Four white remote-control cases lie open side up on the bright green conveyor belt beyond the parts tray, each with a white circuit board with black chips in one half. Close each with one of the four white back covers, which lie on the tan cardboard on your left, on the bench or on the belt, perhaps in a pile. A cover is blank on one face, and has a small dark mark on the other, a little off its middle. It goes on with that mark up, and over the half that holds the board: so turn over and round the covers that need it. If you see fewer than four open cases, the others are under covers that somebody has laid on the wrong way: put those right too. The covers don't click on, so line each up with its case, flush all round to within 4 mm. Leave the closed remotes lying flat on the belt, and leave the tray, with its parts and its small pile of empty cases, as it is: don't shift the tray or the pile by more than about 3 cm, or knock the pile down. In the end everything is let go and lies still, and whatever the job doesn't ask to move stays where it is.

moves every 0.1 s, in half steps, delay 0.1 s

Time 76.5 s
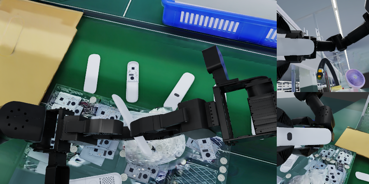C559 R495639310412548501547586521036e600589253 L494640311588455483548586520054e390624274

R515488510 L456520507501510504519
R523488515499502498490 L472510518489498507515
R525490516499504496490 L492496519475486509506
R523498515498504492490 L494494522468484504500
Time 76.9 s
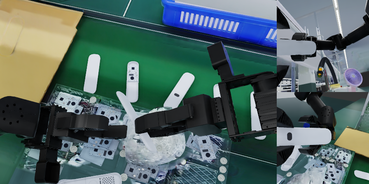C559 R498638312413549502548585520036e600587253 L489641314589457485545588516072e389622275

R520506513497506488490 L486498533467484500500
R518512512496508486490 L487500543467484500500
R518514512498508486490 L487504545465482501500
R522518513498508486490 L488506547467482499500
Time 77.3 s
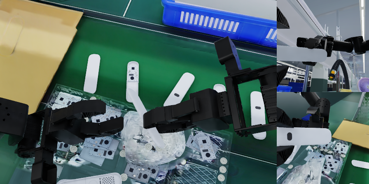C559 R502639314417556505556582516036e600585252 L487639322590456507544590499073e385621272

R527522518498508486490 L488508547466482497500
R532526520498508486490 L487510551466482497500
R533528524498510486490 L487512551466482497500
R531530525498510486490 L487514551466482497500
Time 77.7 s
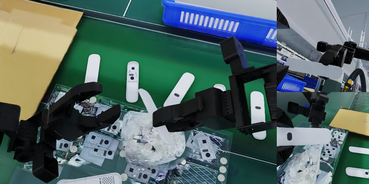C559 R508644318423564508564576511036e600584252 L485640333586459530547586483073e384621270

R531530525498510486490 L488518549468482496500
R531528525500510485490 L486522549468480496500
R533528524500510485490 L488524549465480495500
R533528524500510485490 L488528547467482494500
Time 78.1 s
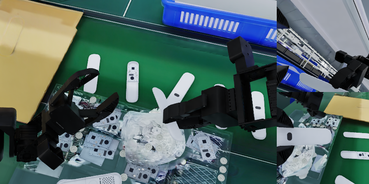C559 R514650322431571513572569506036e600583253 L482643344579465551554579471073e383621268

R534528526500510485490 L489530546467482494500
R532526527501510487490 L487534545467480494500
R534526528501510487490 L490534542467480494500
R536526528502510485490 L490538540467480494500
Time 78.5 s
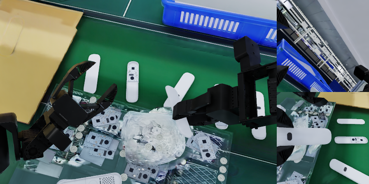C559 R521656327439578518579562500036e599583253 L478649355568476569563568462073e383621268

R534524528502508483490 L489538538469482492500
R534522528502508485490 L489540536469482492500
R535522530502508485490 L487540537469480494500
R538522527502508485490 L488538534469480494500
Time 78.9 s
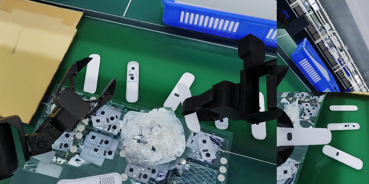C559 R528661333449583522585553496036e598583255 L475657364556491582572555457073e383622268

R536520528504508484490 L491536536469480492500
R537520530504508484490 L490532534469480492500
R536520528504508484490 L490530532469480494500
R539520529504508484490 L487524530471480493500
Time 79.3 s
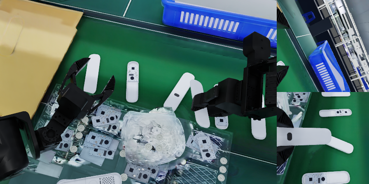C559 R535665338460588527590543492036e596583256 L472666371543510590581540457073e385623269

R538520527504508484490 L489522530471480493500
R538520527504508484490 L488522526469480494500
R540522525504506484490 L490518525469480494500
R542522524504504484490 L490516523469480494500
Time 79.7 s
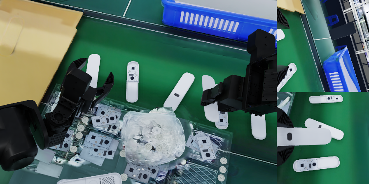C559 R543669344472590532593534488036e595583257 L469673376529530591589527462073e387623272

R542524524504504484490 L489514521469480494500
R542526524506504484490 L487514520470480496500
R541526522506504484490 L487512520470480496500
R540528516504502484490 L486512518470480496500
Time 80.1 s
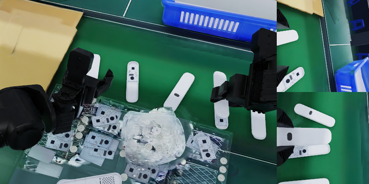C559 R552673349483592536596523486036e593584259 L466678379518550585594516471073e391623276

R540530516504500484490 L486510518470482496500
R540534512504498484490 L486508518470482496500
R540534510504498484490 L486506518470480496500
R535534505503498487490 L489506513472482497500
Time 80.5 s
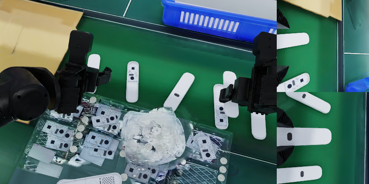C559 R560679352493592539598513487036e591586260 L463682381509569572598507481073e396622282

R528528503501496489490 L489504511477484498500
R523524502502496491490 L490502511481488497500
R513514501 L494498508489494499500
R510512499501498496490 L493498506492494500500
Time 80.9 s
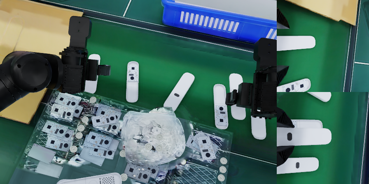C559 R566684353499591541599506489036e590588260 L462684383504579561599503490073e402620287

R513512501 L497504503489494499500
R513514501499498496490 L497502505489494499500
R511512501501498496490 L495500505491494498500
R508508500501498496490 L497498503493494498500
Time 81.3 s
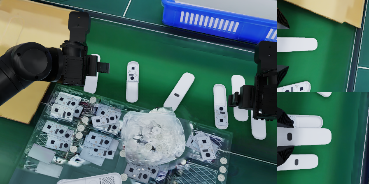C559 R568686354501591542600503491036e590589260 L461685383502584555600501493073e405620289

R506510498 L497500503494496500500
R508510500499498496490 L499500502494496500500
R510510499 L499500502494496500500
R504506499
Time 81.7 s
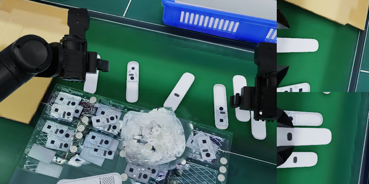C559 R570687354503591542600501492036e590589261 L460685383501586551600501496073e407619290

R503504497
hold
hold
hold
R479508497 L498514509500500500482
